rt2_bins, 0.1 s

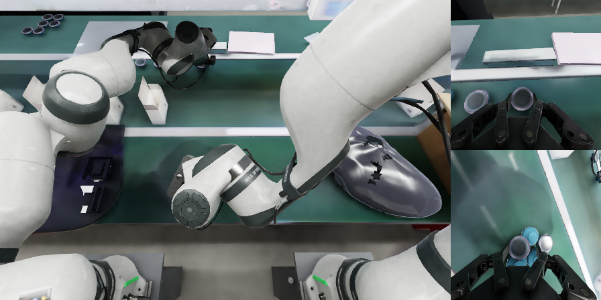R 293 40 27, 45 -6 -89, 79 -45 42, 71. L 874 105 21, 58 -3 -82, -5 -100 0, 53. Camera 62 3 704, 46 -1 -89, -1 -100 0

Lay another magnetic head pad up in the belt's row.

0 128 129 128 125 129 141 54 128 128 128 128 128 128 218
